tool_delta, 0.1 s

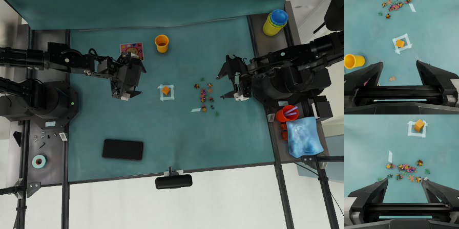R 181 748 270, -59 80 -10, -17 0 99, 66. L -115 692 271, 56 82 7, -24 24 -94, 67. Camera 861, -1 98 21, 100 1 0

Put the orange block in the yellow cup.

R481498524501481500500 L509491525492483507500
